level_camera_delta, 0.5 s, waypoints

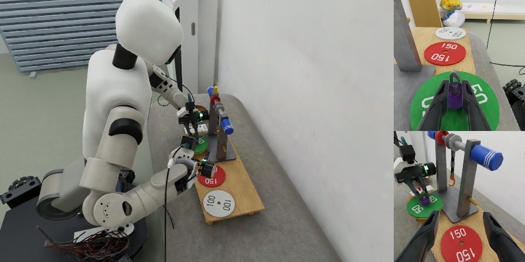R 10 584 576, 39 20 90, 92 -3 -39, 46. L -10 702 768, 23 21 -95, -97 0 -23, 9. Camera 827, 0 66 75, 100 0 0

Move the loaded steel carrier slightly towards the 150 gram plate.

R500500500500499501500 L500484500500499499491
